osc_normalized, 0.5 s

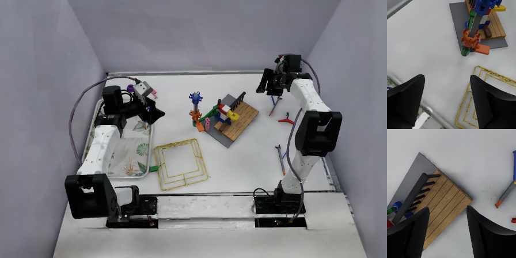R 495 -284 165, 63 23 -74, -1 -95 -31, 54. L 342 196 244, 57 -76 -31, -78 -62 5, 66. Camera -173 54 959, 50 0 -87, -1 -100 0

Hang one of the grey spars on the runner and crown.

[0.065, -0.303, -0.270, -0.010, 0.431, -0.307, 0.05, -0.189, 0.171, -0.282, -0.081, -0.072, 0.099, -1.00]
